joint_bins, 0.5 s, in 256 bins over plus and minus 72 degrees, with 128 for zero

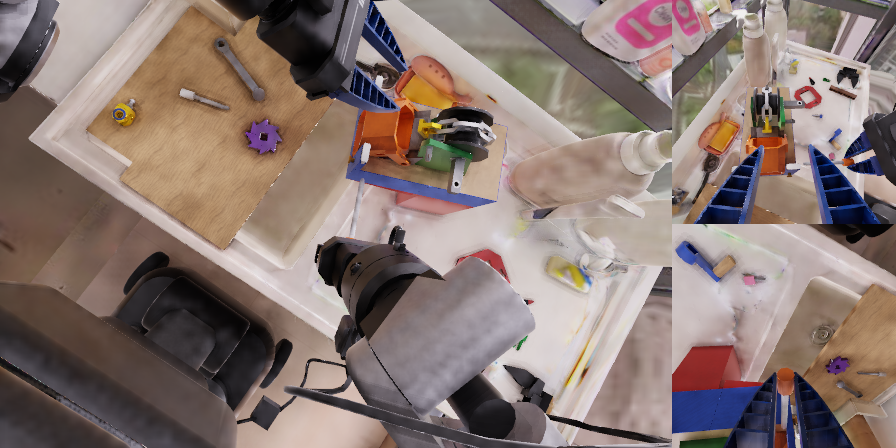R joints -106 -86 77 -132 77 -71 -42, 319 -150 208, 18 15 -97, -42 91 6, 16. L joints -84 39 -21 -86 88 83 95, 454 -64 386, 23 -77 -59, -93 -36 11, 43. Camera 249 -71 743, 15 -8 -98, 56 -81 15

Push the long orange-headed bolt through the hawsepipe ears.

129 128 129 137 131 125 117 0 128 128 128 128 128 128 128 106
